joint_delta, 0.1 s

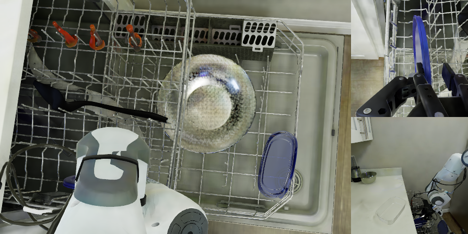R joints 7 34 17 -132 115 160 1, 428 245 -211, 17 54 -82, 99 -10 14, 32. Camera 443 -8 697, 13 13 -98, 1 -99 -13

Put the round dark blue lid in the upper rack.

R481454504459456495529501
